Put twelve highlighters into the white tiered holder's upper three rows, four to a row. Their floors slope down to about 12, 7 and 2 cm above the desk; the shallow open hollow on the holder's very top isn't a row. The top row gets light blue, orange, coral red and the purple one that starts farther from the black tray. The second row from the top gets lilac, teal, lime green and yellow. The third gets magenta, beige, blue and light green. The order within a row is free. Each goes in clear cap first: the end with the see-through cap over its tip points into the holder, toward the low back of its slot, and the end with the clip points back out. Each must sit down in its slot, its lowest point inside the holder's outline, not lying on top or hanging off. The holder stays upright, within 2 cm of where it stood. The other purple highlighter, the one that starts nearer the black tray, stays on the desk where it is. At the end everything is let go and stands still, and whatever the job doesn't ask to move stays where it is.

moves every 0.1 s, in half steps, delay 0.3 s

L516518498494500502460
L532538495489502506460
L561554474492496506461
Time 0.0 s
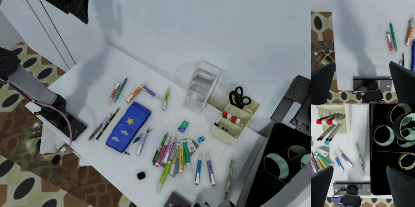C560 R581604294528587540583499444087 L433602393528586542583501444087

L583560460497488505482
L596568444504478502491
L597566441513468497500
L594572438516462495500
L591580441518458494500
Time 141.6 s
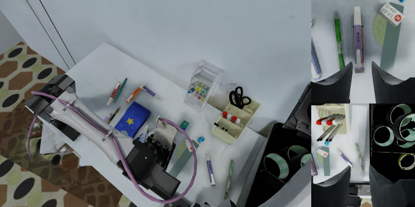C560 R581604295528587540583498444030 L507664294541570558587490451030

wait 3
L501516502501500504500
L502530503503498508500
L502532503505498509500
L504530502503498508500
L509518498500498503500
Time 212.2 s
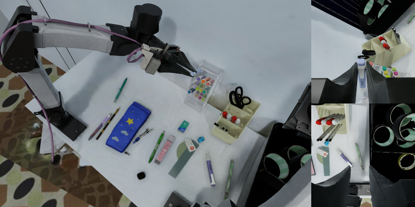C560 R581604295528587539583498444030 L529612339574512433452579462012

L523572548502490509490
L524576553502486512490
L525578554502484512490
L523580551501482514490
L521582549500480516490
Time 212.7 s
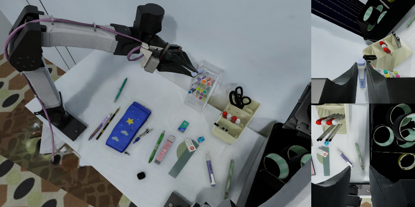C560 R581604295528587539583498444030 L529612339569509428452580465012

L521582549500478516490
L520582551501478517490
L520582551499478518490
L520582551499478518490
L520582551499476518490
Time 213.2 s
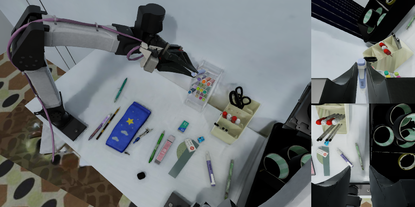C560 R581604295528587539583498444030 L529612338567508426453581466012

L520580551499476518490
L520580551499476518490
L520578551499476518490
L520578551499476518490
L521578549499476518490
L521578549499476518490
L521578549499476518490
L521578549499476518490
L521578549499476518490
L521578549499476518490
L521578549499476518490
L500500500500500500490
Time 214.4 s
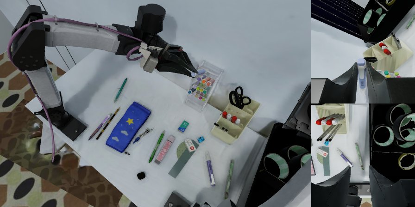C560 R581604295528587539583498444030 L529612338566508426453582467012

hold
L502504503
L501504504
L501504504
L502504503
L501504504
L501504504
L502504503
L502504503
L502504503
L502504503
L500480500502498496490
L498458497504500492490
L491458489503500495490
L487458480502500496490
L470456462502506496490
L455448446501510494490
L432428414503506490490
L415420383504502489490
L419450378498492501490
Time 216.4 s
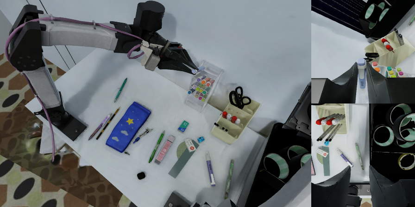C560 R581604295528587539583498444030 L529610340570510430454581465012

L431486399491482515490
L474528457489482521490
L512546503490486523490
L524546517494496518490
L521538511494502512490
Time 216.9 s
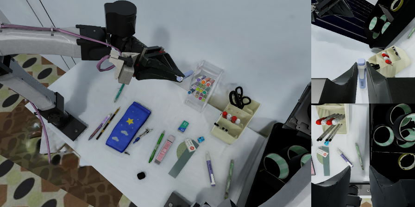C560 R581604295528587539583498444030 L516599323575509434459584465012

L509506495497506502490
L499484483498510497490
L495476478498512494490
L494478477496512495490
L494480477496512495490
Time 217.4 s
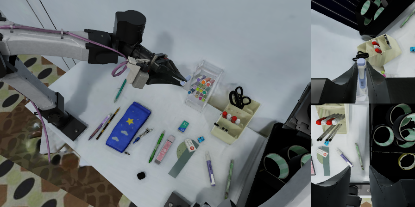C560 R581604295528587539583498444030 L520609328579517441453578459012

L494482477496512495490
L494484477498512497490
L494488479499510498490
L496492485499506498490
L495500491
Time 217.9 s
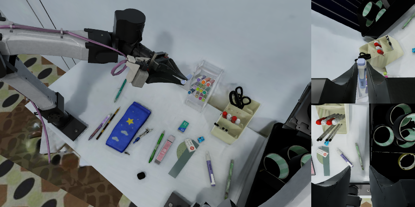C560 R581604295528587539583498444030 L520607328578515440454579459012

L495502494
L496502495
L498502497
hold
hold
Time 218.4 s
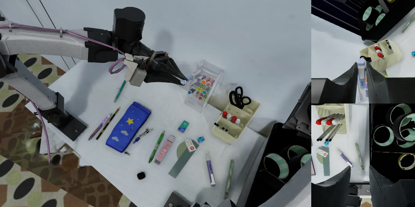C560 R581604295528587539583498444030 L520606326577514438453579460012

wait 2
L505512509500500503490
L511522517498498504490
L519530524
L524540527499500506490
L524548534499498508490
L525542539
L526534536
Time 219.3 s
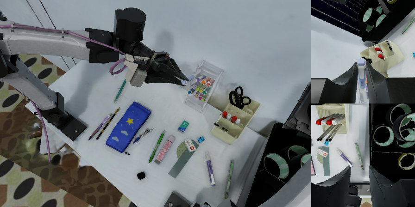C560 R581604295528587539583498444030 L521607326576514437453579460012

L526532536
L524532537
L524532537
L525532541
L525532541
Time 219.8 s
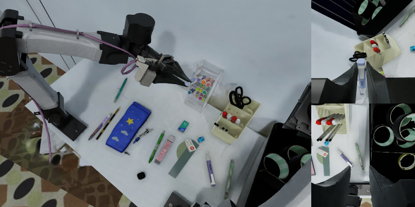C560 R581604295528587539583498444030 L525615332576516438450576458012

L524530543
L526536549504494502490
L528542554504490502490
L530546560504488502490
L531550565505484503490
